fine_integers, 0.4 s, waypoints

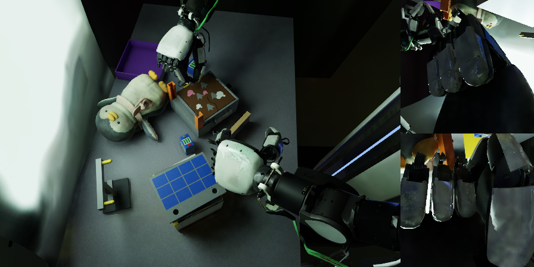R 483 -85 94, -56 66 -50, -77 -64 0, 0, tips 42 85 63, 44 60 68, 24 75 5, 38 73 -10, 51 70 -25. L 360 126 176, -16 -98 -14, 96 -12 -24, 73, tips 32 -118 78, 33 -19 81, 22 -73 12, 37 -72 -1, 51 -71 -14. Camera 461 380 678, 1 -46 -89, -100 -2 0
48348,-8526,9442,-21773,10152,12631,0,4234,8509,6345,4424,5995,6806,2415,7501,492,3806,7261,-981,5079,6950,-2527,36040,12604,17611,13122,14332,-14174,7324,3154,-11804,7789,3318,-1928,8146,2194,-7288,1218,3695,-7197,-64,5144,-7058,-1372

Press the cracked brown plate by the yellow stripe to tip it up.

48371,-8368,9269,-21830,10195,12595,0,4234,8508,6344,4424,5994,6806,2415,7501,492,3806,7261,-981,5079,6950,-2527,36298,9719,17856,10141,15698,-16410,5991,3229,-11421,7768,3413,-2315,8111,2194,-7288,1218,3695,-7197,-64,5144,-7058,-1372
